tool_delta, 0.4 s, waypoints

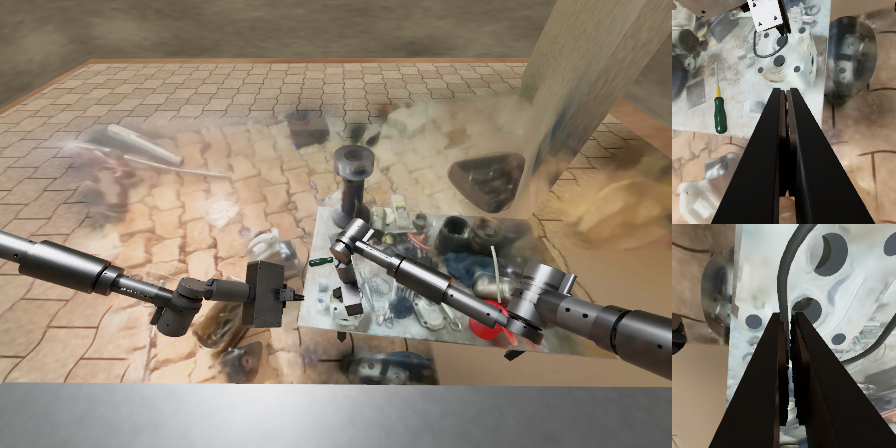R 54 797 398, 16 98 9, -14 -7 99, 2. L -108 688 350, 56 77 32, 1 37 -93, 0. Base. Camera 920, 0 74 67, 100 0 0

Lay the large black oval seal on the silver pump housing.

R504501505500500499498 L500500500500500500500 B500500500
